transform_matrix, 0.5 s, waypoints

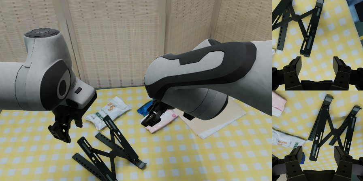R 444 -24 267, 23 46 -86, -91 41 -2, 54. L 403 215 274, 2 4 -100, -89 45 0, 54. Camera -42 38 798, 76 -4 -65, -9 -100 -4
right matrix: -0.342 -0.911 0.231 0.444 -0.785 0.411 0.463 -0.024 -0.517 -0.023 -0.856 0.267; gripper: 0.054
left matrix: -0.455 -0.891 0.020 0.403 -0.890 0.455 0.036 0.215 -0.041 -0.001 -0.999 0.274; gripper: 0.054

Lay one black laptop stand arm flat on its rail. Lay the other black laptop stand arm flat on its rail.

right matrix: -0.449 -0.791 0.416 0.507 -0.497 0.608 0.619 0.091 -0.742 0.072 -0.666 0.205
left matrix: -0.667 -0.744 0.041 0.435 -0.742 0.669 0.047 0.208 -0.062 0.001 -0.998 0.211
